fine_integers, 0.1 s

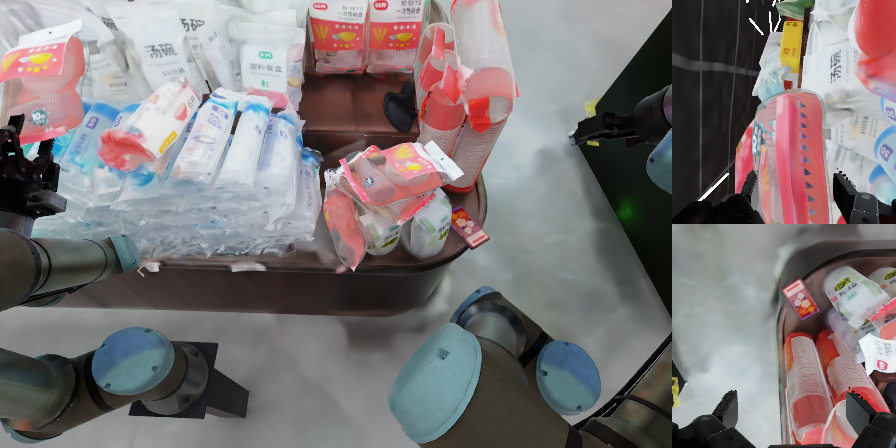R 371 -440 538, 47 1 -88, 1 100 1, 87. L 364 600 518, 98 6 16, 17 -9 -98, 63. Camera -120 27 1046, 50 1 -86, 4 -100 1
37051,-44019,53835,149,26547,126,8723,36368,60029,51840,-11811,9965,-13153,6275

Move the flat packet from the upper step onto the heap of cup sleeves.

37051,-44020,53836,150,26547,126,8725,32943,63211,50180,-12214,9138,-12236,2252
